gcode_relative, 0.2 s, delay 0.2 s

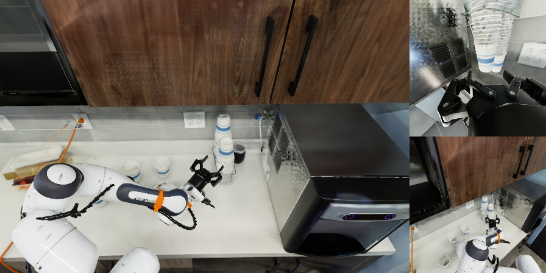R 549 -279 242, 73 -65 23, 65 76 6, 89. Camera -125 -215 1043, 72 -2 -69, -3 -100 -1

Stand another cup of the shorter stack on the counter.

G91 G1 X-0.5 Y0.4 Z-0.4 A-0.1 B0.1 C0.1 S88.5
